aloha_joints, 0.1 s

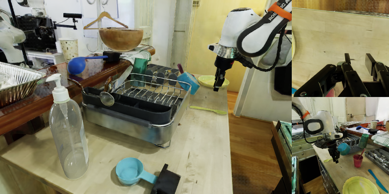R joints -36 -5 6 -154 -18 157 -21, 381 -232 71, 5 -19 -98, -12 97 -19, 29. Camera 392 585 378, 37 -81 -45, -91 -42 2
[-0.623, -0.084, 0.099, -2.682, -0.317, 2.734, -0.369, 0.34]

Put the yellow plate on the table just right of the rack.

[-0.687, -0.004, 0.057, -2.609, -0.490, 2.779, -0.342, 0.33]
